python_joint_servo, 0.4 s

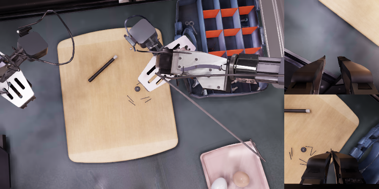R joints -21 21 7 -15 51 41, 209 -48 68, 24 13 -96, 58 -81 4, 0. L joints 45 -14 38 2 64 7, 194 293 123, 0 0 -100, -82 -57 0, 21. Camera 14 24 888, 15 -2 -99, -14 -99 0
right.servo_j([-0.371, 0.361, 0.127, -0.257, 0.886, 0.723])
right.gripper.move(0.000)
left.servo_j([0.788, -0.246, 0.669, 0.037, 1.116, 0.124])
left.gripper.move(0.021)

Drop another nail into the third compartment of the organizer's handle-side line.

right.servo_j([-0.482, 0.169, 0.333, -0.234, 0.818, 0.603])
left.gripper.move(0.022)
